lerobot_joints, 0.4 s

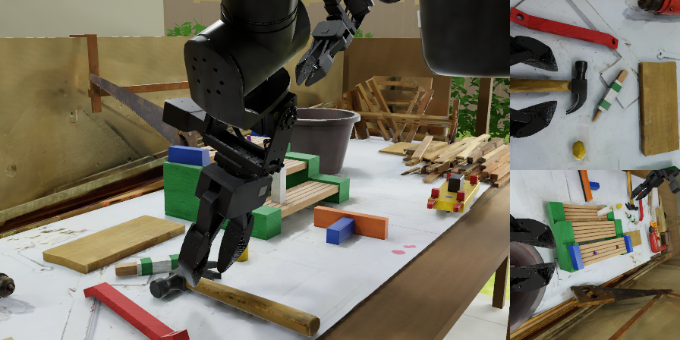R joints -77 -74 87 -105 -48 22 48, 459 -222 238, 16 65 -75, 97 -24 0, 23. L joints -37 96 -93 -125 94 9 28, 236 397 34, 35 -2 -94, -4 -100 0, 51. Camera -233 945 351, 56 -79 -23, -81 -58 0
{"right_j1.pos": -77.5, "right_j2.pos": -73.9, "right_j3.pos": 87.1, "right_j4.pos": -105.0, "right_j5.pos": -48.0, "right_j6.pos": 21.6, "right_j7.pos": 48.0, "right_grip.pos": 25, "left_j1.pos": -36.6, "left_j2.pos": 96.4, "left_j3.pos": -92.5, "left_j4.pos": -124.6, "left_j5.pos": 93.5, "left_j6.pos": 8.8, "left_j7.pos": 28.1, "left_grip.pos": 55}

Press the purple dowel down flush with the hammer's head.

{"right_j1.pos": -77.5, "right_j2.pos": -73.9, "right_j3.pos": 87.1, "right_j4.pos": -105.0, "right_j5.pos": -48.0, "right_j6.pos": 21.6, "right_j7.pos": 48.0, "right_grip.pos": 26, "left_j1.pos": -36.2, "left_j2.pos": 94.1, "left_j3.pos": -92.9, "left_j4.pos": -122.2, "left_j5.pos": 93.1, "left_j6.pos": 8.3, "left_j7.pos": 27.8, "left_grip.pos": 54}
